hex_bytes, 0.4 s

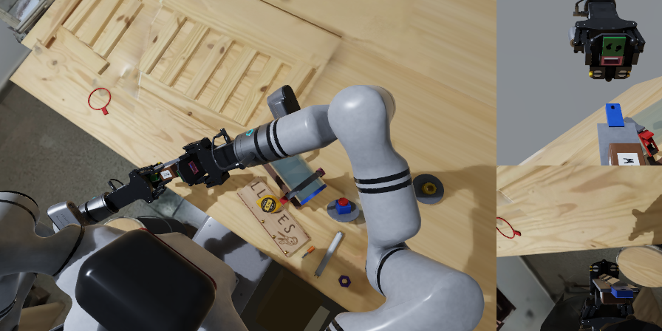R -153 472 95, -81 59 -8, 42 47 -78, 52. L -269 582 98, 88 3 47, 40 48 -79, 30. Camera 763, -10 97 20, 99 10 0

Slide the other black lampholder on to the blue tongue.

96A80A86D80A7CA803D32800800800800800800FFF
